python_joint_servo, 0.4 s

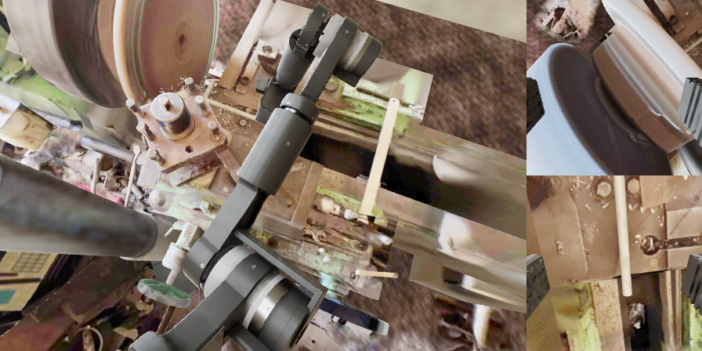R joints -36 103 59 -52 32 100 -91, 554 13 205, -7 22 -97, 80 60 8, 80. L joints 124 -99 -63 -89 -24 -63 -152, 472 399 487, 2 1 -100, 2 -100 -1, 80. Camera 381 -296 771, 13 28 -95, 90 -43 0
right.servo_j([-0.627, 1.790, 1.022, -0.909, 0.556, 1.750, -1.588])
right.gripper.move(0.080)
left.servo_j([2.168, -1.724, -1.100, -1.550, -0.419, -1.105, -2.647])
left.gripper.move(0.080)

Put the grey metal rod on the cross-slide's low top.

right.servo_j([-0.611, 1.861, 0.994, -0.753, 0.556, 1.655, -1.668])
left.servo_j([2.167, -1.720, -1.097, -1.552, -0.416, -1.104, -2.643])
